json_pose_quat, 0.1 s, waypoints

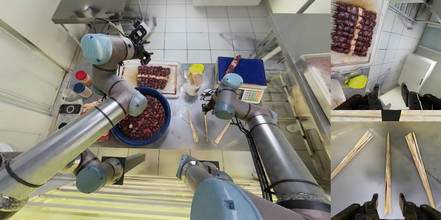R 385 -318 83, -17 0 -99, 0 100 0, 44. L 622 56 368, 69 -34 -64, 73 26 64, 44. Camera 166 -49 812, 30 3 -95, 4 -100 -2
{"right": {"position": [0.385, -0.318, 0.083], "rotation": [0.085, 0.001, -0.996, 0.002], "gripper": 0.044}, "left": {"position": [0.622, 0.056, 0.368], "rotation": [0.408, 0.598, 0.681, 0.109], "gripper": 0.044}}

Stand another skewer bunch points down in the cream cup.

{"right": {"position": [0.386, -0.319, 0.016], "rotation": [0.088, -0.001, -0.996, 0.000]}, "left": {"rotation": [0.407, 0.601, 0.680, 0.106]}}
